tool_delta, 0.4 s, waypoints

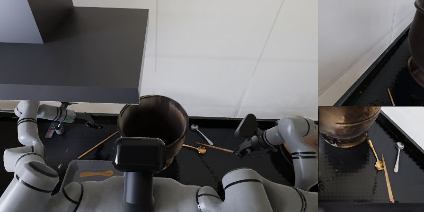R 351 772 517, -20 92 35, 62 -15 77, 6. L -278 802 696, 59 70 41, 58 0 -82, 66. Camera 930, 2 70 71, 100 -3 0

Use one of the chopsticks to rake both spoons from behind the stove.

R431438557507545513494
